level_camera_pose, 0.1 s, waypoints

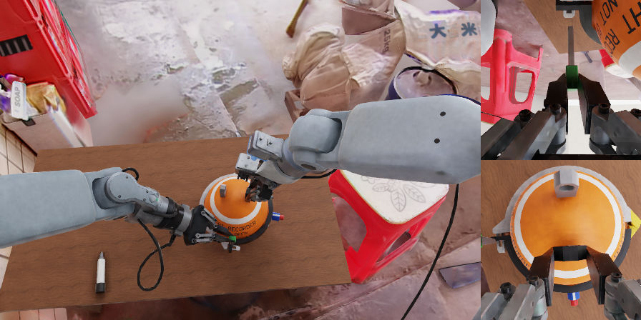R 21 730 324, -36 93 8, 20 0 98, 29. L -22 763 222, 78 61 -13, 16 0 99, 10. Camera 1381, 0 87 50, 100 0 0
R505683331464593508520500598029 L495691305578561487516500599010

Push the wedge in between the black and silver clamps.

R505683331464593507520500598000 L495691305578561487517500599000
